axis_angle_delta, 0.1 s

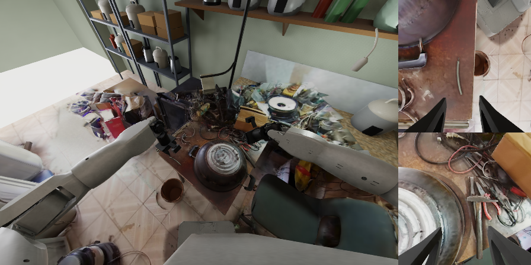R 579 -223 221, 46 20 -87, 41 -91 0, 54. L 506 228 176, -17 -20 -97, -78 62 1, 39. Base. Head 0 54. Camera 159 62 837, 59 0 -80, 0 -100 -1

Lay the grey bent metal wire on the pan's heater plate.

right position: 0.0 0.0 0.0; rotation: 0.32 0.64 0.69 0.1; gripper: 5.4
left gripper: 3.9
